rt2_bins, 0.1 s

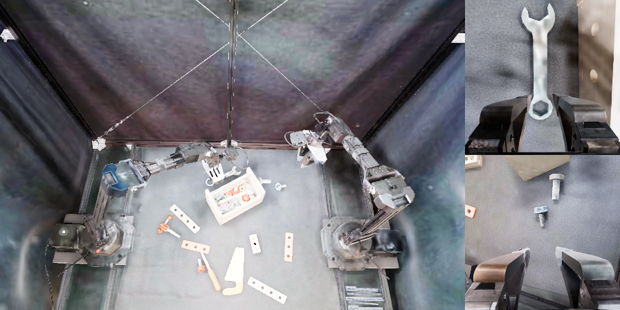R 287 -284 154, -29 36 -89, 95 20 -23, 30. L 264 59 40, -5 -17 -98, -89 -43 12, 25. Camera -229 14 1244, 44 -2 -90, 1 -100 3

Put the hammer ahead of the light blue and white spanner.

0 128 128 128 128 128 128 132 125 121 145 134 125 129 156
